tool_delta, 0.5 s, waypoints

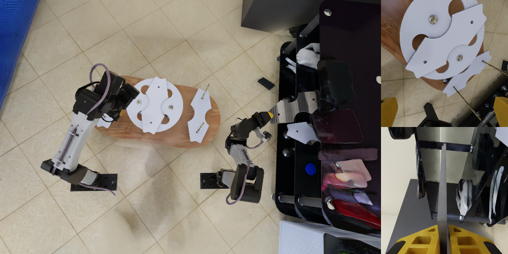R 490 981 303, 92 -5 40, 8 99 -7, 5. L -137 901 311, 31 90 30, 60 -43 67, 84. Camera 1370, 12 96 24, 99 -12 0

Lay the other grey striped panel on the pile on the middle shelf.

R559579580491561507495 L501500500500501501501
